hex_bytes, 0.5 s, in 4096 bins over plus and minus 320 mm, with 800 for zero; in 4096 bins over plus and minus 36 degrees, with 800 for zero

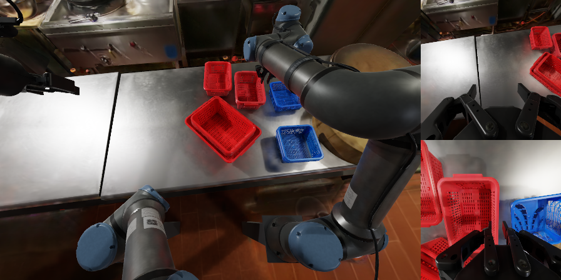R 275 641 645, 1 100 -1, 100 -1 -3, 26. L -401 332 304, -3 88 48, 100 3 1, 88. Camera 768, -1 90 43, 100 1 0

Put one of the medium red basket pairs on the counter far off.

77E9E16727FF80D7FB000800800800800800800000
